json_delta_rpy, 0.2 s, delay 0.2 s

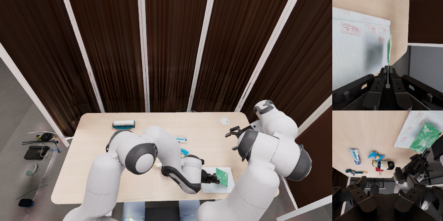R 457 -414 215, -16 81 -57, -98 -19 0, 85. L 273 -327 76, -9 -86 -50, -6 -50 87, 3. Camera -105 19 1128, 67 -4 -74, -2 -100 3

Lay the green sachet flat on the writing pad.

{"left": {"position": {"x": 0.0, "y": 0.3, "z": -10.3}, "grip": 0.00}}
